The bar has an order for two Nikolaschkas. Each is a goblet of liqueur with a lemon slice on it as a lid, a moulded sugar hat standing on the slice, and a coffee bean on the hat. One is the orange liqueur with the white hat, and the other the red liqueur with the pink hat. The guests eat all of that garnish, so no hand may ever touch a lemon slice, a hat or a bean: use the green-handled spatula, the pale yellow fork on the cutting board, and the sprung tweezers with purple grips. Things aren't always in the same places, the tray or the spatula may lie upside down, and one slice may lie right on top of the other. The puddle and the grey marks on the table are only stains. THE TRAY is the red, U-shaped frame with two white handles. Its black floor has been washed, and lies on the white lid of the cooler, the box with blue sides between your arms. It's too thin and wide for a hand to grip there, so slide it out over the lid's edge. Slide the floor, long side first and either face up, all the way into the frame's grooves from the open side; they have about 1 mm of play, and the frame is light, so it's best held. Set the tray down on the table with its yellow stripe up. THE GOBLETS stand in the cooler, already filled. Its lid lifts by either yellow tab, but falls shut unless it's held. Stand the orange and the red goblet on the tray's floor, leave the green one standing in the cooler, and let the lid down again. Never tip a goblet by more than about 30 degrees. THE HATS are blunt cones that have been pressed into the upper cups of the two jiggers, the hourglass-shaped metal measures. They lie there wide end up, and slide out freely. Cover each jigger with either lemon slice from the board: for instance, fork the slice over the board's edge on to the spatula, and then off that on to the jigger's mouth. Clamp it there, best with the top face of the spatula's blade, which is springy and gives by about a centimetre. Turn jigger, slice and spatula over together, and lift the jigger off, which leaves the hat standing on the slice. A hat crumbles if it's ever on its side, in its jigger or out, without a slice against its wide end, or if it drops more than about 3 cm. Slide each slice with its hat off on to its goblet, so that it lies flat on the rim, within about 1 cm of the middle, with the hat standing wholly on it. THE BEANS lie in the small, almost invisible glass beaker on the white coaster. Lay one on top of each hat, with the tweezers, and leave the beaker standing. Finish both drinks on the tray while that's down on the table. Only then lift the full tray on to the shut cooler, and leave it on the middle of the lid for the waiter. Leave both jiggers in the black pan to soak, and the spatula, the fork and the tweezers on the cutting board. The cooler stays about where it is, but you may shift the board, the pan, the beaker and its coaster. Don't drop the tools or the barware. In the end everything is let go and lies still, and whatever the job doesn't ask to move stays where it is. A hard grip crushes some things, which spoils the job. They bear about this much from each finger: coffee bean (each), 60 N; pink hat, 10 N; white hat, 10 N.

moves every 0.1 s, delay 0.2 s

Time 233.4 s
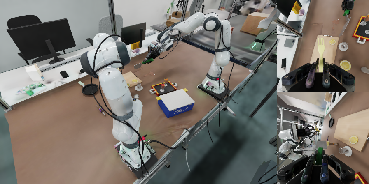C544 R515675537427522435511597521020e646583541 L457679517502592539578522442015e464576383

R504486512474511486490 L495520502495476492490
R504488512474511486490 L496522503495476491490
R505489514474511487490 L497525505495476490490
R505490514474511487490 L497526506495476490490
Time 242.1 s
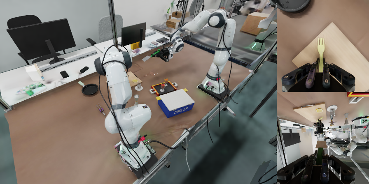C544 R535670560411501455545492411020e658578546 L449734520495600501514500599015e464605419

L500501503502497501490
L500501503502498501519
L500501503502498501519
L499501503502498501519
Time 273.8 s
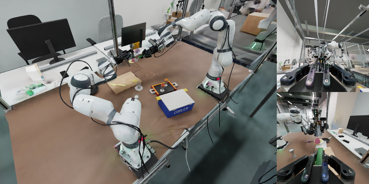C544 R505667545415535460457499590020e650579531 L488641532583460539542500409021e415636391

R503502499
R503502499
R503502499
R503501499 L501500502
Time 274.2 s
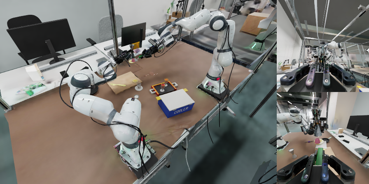C544 R505667544415535460457499590020e650579531 L488641531583460538542500409021e415635391

R502500499 L500500502
R502499499 L500500502
L499500502
L498500502
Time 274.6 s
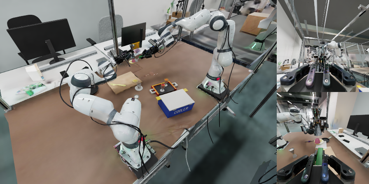C544 R506667544415535460457499590020e650579531 L489642531584460538541500409021e415634391

L498500502
L498499502
L487495497
L475491491
L463489486498499499490
L454489481496499499490
L464492483497500500490
L467497485490501498490
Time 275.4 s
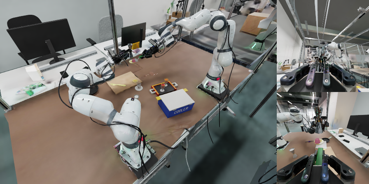C544 R506667544415535460457499590020e651579531 L481638530583460539542498409021e414633388

L470501488483502496490
L468503489478502495490
L465503488475501494490
R511499506 L463503486474501493490
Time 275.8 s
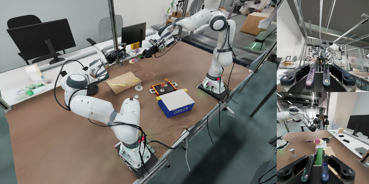C544 R506667544415535460457499590020e651578531 L469637527582462543540484410021e413629382

R523498511 L463503485474501492490
R536498510500496500490 L463504486474500492490
R546496507500491500490 L464504486475500491490
R551494502499487500490 L464505487475500490490
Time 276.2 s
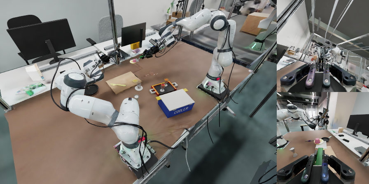C544 R510668546416537460457498590020e653577532 L456637525579468552537457417021e413623377

R552494499499486500490 L464505487475499489490
R551494497499485500490 L464505487476499488490
R550494496499485500490 L464504487476498488490
R549494495498485500490 L464504487476498487490
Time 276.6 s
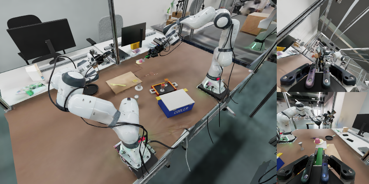C544 R525668547423539449444498583020e661574533 L443637523575473560531433432021e414617372

R547494496498486500490 L463504487476498487490
R545496497498486500490 L463505487476497487490
R544498497499485500490 L463505488476497487490
R543505498499484501490 L462505489476497487490
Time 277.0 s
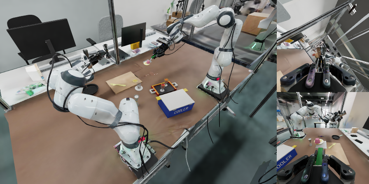C544 R540668545433540438432499573020e667573534 L431637521570479568521415452021e416611368

R541511498499483501490 L462505491476497487490
R537519499499482502490 L462507492477497487490
R533527500499482503490 L463508493477496486490
R525536502499482503490 L465512493478496485490e508488500
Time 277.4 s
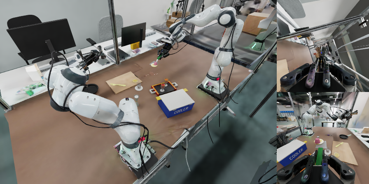C544 R554671543446541427420501560020e668572536 L419638518566488574510404475021e418606365

R520542503498482503490 L467515493478495485490
R514546505498482503490 L469520494479495484490
R510546507498482503490 L472523496479494484490
R508547508498482503490 L476528498479494483490
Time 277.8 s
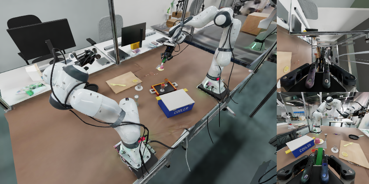C544 R564681541459540418411502546020e663575539 L409641516561496579495400499021e421603365

R507546508498482503490 L478533499479493483490
R504545508498485503490 L480538501480492483490
R501544507498488504490 L481542502480491483490
R497531506498492504490 L484546502480490483490
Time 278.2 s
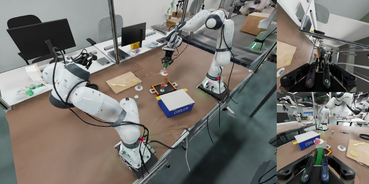C544 R570695541473540413405502531020e652581544 L401647514556502583477404518021e422601365

R494518505497495504490 L487549501479490483490
R493506505497496504490 L489551500479490483490
R492499505497497504490 L491552499479490482490
R493497505498498504490 L491552498480489482490
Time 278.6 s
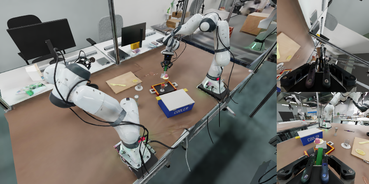C544 R571704542477540411403503526020e645586547 L395658515549509587458415533021e422602367

R493498505498498504490e499506513 L492552497480489482490
R494499504498498504490e499506513 L492553497481489482490
R494499504498499504490 L493553497482488481490
R493499505498499503490 L493553497483487481490
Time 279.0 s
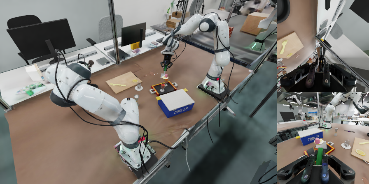C544 R571703542478539411403502525020e645586547 L391670515542517589439432541021e421602369

R493500505499499503490 L494554497484486480490
R493500504499499503490 L494555497485486480490
R493500504499499503490 L495556498485486479490
R493500504499499503490 L495557498486486479490e493515512
